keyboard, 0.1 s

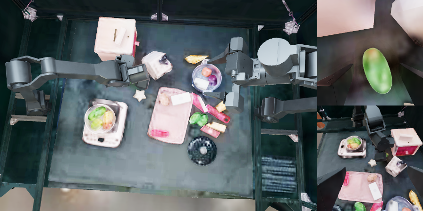R 140 575 191, -80 59 11, 14 1 99, 86. L -120 904 308, 10 92 38, 97 0 -25, 62. Camera 925, 0 98 19, 100 0 0

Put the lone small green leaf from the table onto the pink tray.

L> r1
